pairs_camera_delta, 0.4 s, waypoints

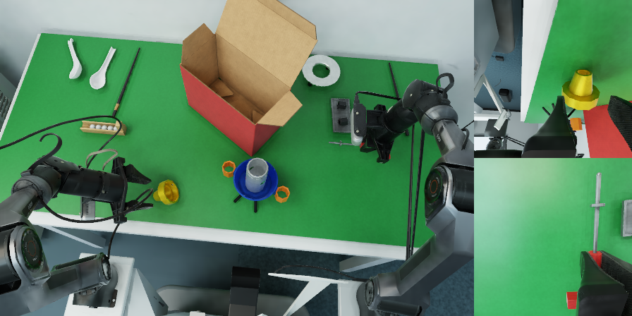R 321 -33 881, -18 37 91, 10 -91 39, 13. L -212 83 820, 60 21 77, -15 -92 37, 53. Camera 861, 0 -38 -93

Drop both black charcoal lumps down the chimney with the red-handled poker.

R: position x=+8 y=-14 z=-6 rotation rx=+1.8 ry=+1.1 rz=-1.4 grip=-13 | L: position x=+0 y=+0 z=+0 grip=+1
